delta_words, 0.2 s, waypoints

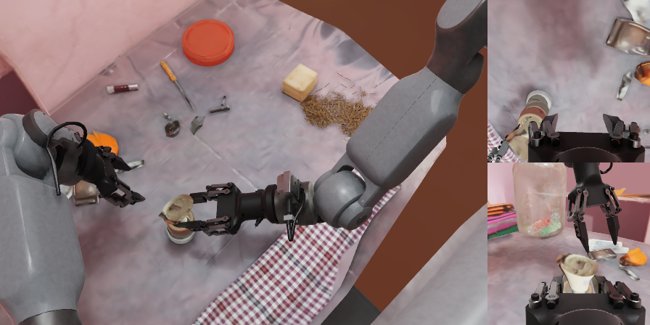R -118 879 335, -94 34 3, 3 0 100, 44. L -208 865 390, 35 92 19, -47 0 88, 72. Camera 968, 0 89 45, 100 0 0

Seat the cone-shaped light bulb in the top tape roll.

R left 1 near 2 tipaway 0 close 44 L right 0 open 1
